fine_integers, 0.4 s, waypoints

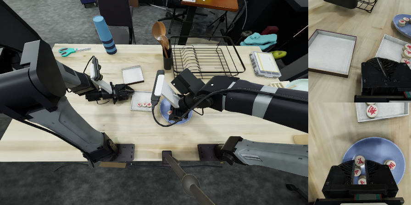R 181 -23 44, 6 32 -95, 98 -17 0, 24. L 308 178 31, 31 -90 -30, -92 -36 12, 0. Camera 21 65 525, 40 -1 -92, 0 -100 2
18093,-2273,4361,-22294,-18714,-3723,2361,30795,17796,3061,17595,-10888,11735,0

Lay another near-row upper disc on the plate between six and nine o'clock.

17827,-2445,2599,-22360,-18732,-3407,1686,30383,17883,2489,17825,-10874,11428,0
